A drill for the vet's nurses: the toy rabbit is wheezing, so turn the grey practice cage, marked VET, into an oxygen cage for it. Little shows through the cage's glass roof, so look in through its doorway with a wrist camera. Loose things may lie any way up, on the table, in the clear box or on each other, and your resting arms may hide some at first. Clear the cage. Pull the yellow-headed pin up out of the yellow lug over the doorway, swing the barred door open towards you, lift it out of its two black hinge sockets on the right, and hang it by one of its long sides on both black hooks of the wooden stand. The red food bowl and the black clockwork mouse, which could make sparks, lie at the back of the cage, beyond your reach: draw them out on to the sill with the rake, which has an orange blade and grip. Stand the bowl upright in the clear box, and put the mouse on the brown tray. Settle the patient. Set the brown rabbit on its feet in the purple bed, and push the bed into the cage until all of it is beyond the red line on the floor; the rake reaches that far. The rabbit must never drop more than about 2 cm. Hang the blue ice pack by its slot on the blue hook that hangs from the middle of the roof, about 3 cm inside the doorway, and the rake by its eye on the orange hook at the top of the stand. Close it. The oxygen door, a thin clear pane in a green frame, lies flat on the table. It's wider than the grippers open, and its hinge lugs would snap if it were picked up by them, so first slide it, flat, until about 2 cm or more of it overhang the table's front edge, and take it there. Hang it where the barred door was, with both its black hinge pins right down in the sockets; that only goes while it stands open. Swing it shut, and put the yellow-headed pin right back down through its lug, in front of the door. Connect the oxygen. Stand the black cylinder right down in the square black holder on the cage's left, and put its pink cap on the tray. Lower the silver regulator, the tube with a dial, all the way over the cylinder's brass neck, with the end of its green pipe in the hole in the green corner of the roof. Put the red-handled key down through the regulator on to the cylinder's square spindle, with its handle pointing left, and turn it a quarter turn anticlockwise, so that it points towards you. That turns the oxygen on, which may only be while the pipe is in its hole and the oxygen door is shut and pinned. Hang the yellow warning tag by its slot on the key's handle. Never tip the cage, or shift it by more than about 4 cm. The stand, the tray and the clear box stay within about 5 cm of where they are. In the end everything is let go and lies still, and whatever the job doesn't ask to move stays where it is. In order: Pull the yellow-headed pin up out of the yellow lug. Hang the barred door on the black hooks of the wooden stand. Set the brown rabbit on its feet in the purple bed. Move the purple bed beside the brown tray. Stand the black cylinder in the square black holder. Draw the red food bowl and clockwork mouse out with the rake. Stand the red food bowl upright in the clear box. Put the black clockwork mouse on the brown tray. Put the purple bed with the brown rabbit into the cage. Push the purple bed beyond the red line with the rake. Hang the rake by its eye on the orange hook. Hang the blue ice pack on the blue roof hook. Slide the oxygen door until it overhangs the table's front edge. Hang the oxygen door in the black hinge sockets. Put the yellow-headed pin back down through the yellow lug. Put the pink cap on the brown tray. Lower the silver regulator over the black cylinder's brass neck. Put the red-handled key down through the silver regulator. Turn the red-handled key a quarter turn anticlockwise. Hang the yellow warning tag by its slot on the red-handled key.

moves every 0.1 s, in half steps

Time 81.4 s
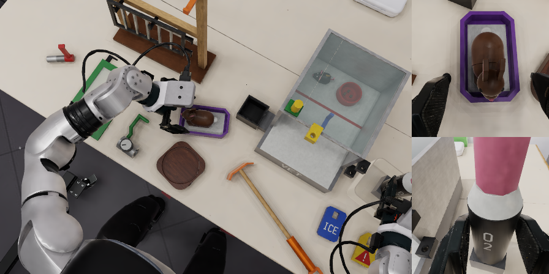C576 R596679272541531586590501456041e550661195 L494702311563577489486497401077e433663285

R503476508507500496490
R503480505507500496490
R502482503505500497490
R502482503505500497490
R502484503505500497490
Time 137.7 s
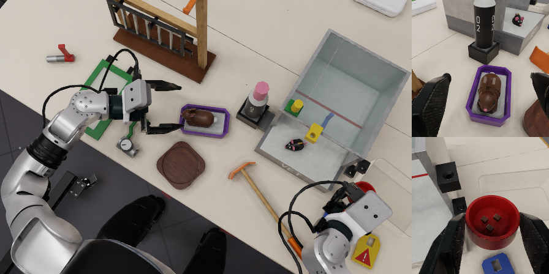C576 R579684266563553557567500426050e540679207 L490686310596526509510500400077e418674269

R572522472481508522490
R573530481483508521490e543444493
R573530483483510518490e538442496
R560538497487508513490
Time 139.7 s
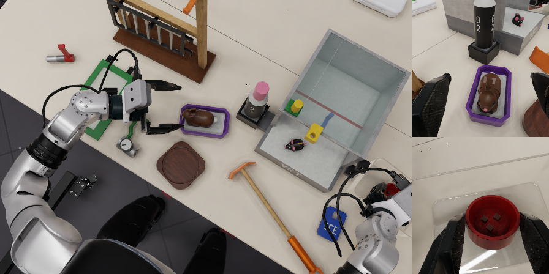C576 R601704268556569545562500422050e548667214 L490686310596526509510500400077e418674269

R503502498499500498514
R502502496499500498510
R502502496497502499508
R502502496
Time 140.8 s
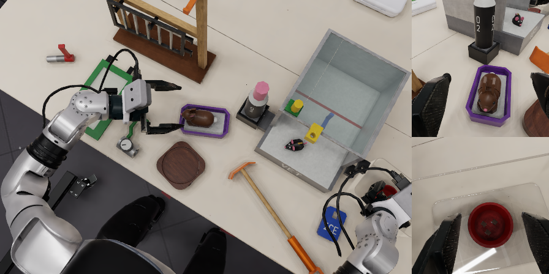C576 R601704268556569545562500421059e548667215 L490686310596526509510500400077e418674269

hold
hold
hold
R493492493
R484482487
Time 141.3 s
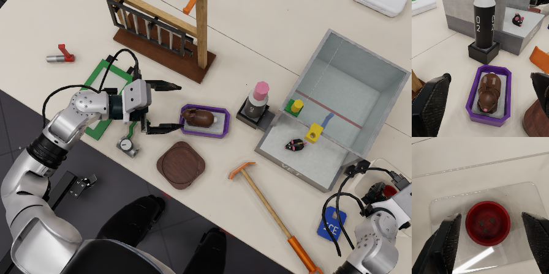C576 R601704267557570543562498421059e548667214 L490686310596526509510500400077e418674269

R479472485
R479468485
R478440474501496497500
R479414461497492492500
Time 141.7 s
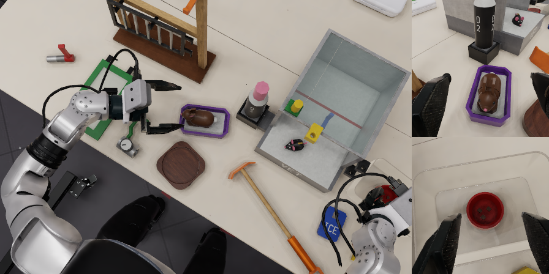C576 R597696263558569543562496422059e549667210 L490686310596526509510500400077e418674269

R492386455491486482500
R503380457486480478500
R488402456487472480500
R465428454490464485500
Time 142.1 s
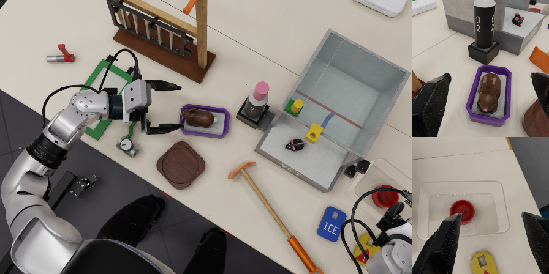C576 R597677255562565545570482431059e552659202 L490686310596526509510500400077e418674269

R434474469501456494500e491472406
R421494482509456499500e479486402
R437498503514468500500
R442492528522468500500
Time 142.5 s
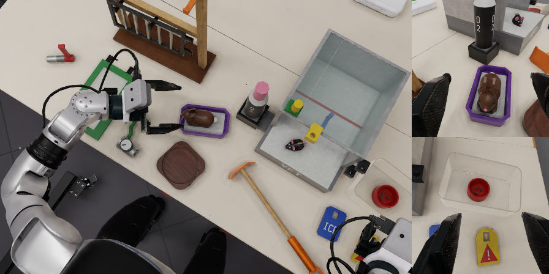C576 R587679250551565556583481447059e549657189 L490686310596526509510500400077e418674269

R444500534523466502500
R440516544521462503500
R447514554523464502500
R465508545517474501500
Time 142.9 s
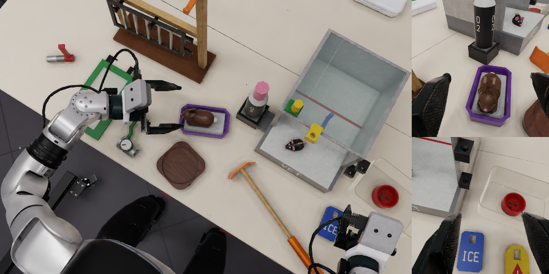C576 R575680259534557575593489466059e547661186 L490686310596526509510500400077e418674269

R464520540514476503500
R459524543515472505500
R463522538512476504500
R464522540514476503500
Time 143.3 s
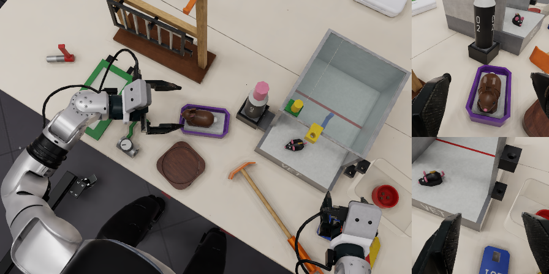C576 R567684267519551584598494481059e546665188 L490686310596526509510500400077e418674269

R459524546515472505500
R466522539514476503500
R467522538514476503500
R466522536512478504500
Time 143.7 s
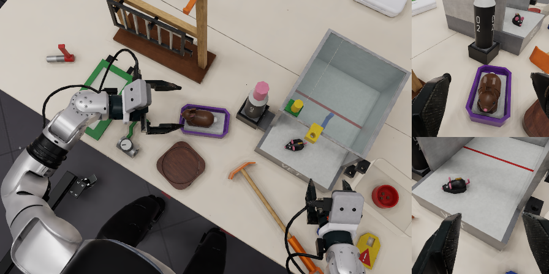C576 R560688275504544590600497496059e545669191 L490686310596526509510500400077e418674269

R467522538512478504500
R481516522508486502500
R485514517506488501500
R485510514507488503500
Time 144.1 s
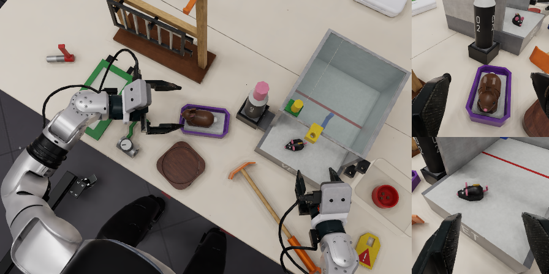C576 R555690280494540592600499507059e545671194 L490686310596526509510500400077e418674269

R485510517507488503500
R492508510506494501500
R494506509503496501500
R493504507504496502500
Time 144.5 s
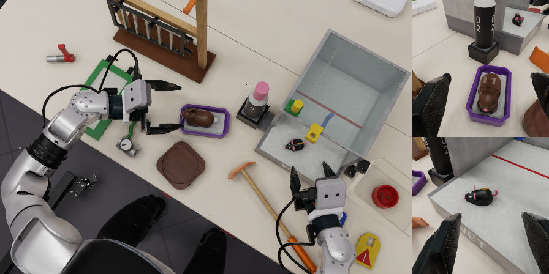C576 R553692282489537592599499512059e544673196 L490686310596526509510500400077e418674269

R492506510504494502500
R492506510506494501500
R492506510506494501500
R494504506504494502500
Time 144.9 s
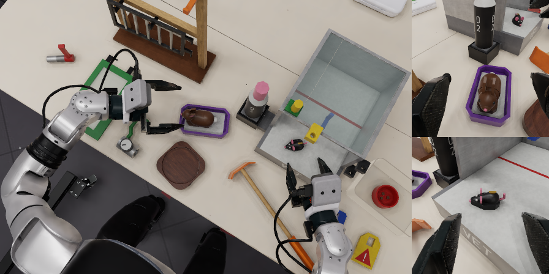C576 R551693284486535592599499516059e544674198 L490686310596526509510500400077e418674269

hold
hold
hold
hold
